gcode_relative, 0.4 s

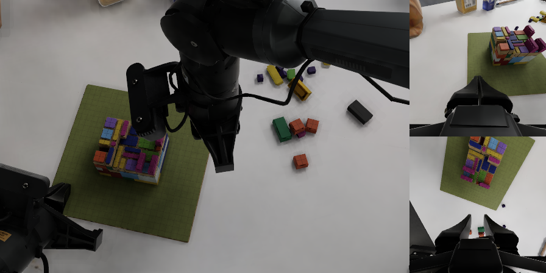R 275 -74 83, -1 -3 -100, 99 -13 -1, 26. L 271 132 13, 62 -40 -68, -54 -84 0, 0. Camera 8 -3 688, 39 -9 -92, -27 -96 -2

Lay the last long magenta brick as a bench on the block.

T1 G91 G1 X-0.1 Y-55.4 Z-9.7 A-4.2 B0.6 C7.8 S27.7
T2 G91 G1 X0.8 Y0.0 Z0.6
